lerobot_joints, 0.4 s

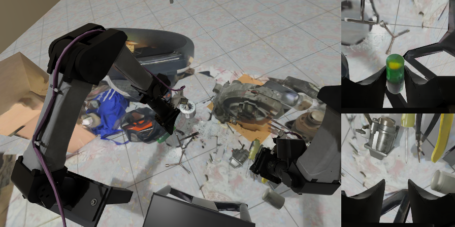R joints 13 158 40 50 -5 25, 251 -222 137, 35 17 -92, -15 -96 -23, 39. L joints -14 152 78 -18 33 21, 308 154 198, -16 -52 -84, -52 -68 51, 28. Camera 83 -15 821, 43 27 -86, 29 -94 -15
{"right_j1.pos": 13.1, "right_j2.pos": 158.4, "right_j3.pos": 40.2, "right_j4.pos": 50.4, "right_j5.pos": -5.0, "right_j6.pos": 24.9, "right_grip.pos": 45, "left_j1.pos": -13.5, "left_j2.pos": 152.5, "left_j3.pos": 78.2, "left_j4.pos": -17.6, "left_j5.pos": 32.7, "left_j6.pos": 21.4, "left_grip.pos": 32}

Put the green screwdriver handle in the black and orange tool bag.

{"right_j1.pos": 6.1, "right_j2.pos": 168.0, "right_j3.pos": 46.5, "right_j4.pos": 51.6, "right_j5.pos": 5.0, "right_j6.pos": 15.4, "right_grip.pos": 44, "left_j1.pos": -12.1, "left_j2.pos": 146.4, "left_j3.pos": 72.8, "left_j4.pos": -16.1, "left_j5.pos": 27.8, "left_j6.pos": 33.3, "left_grip.pos": 0}
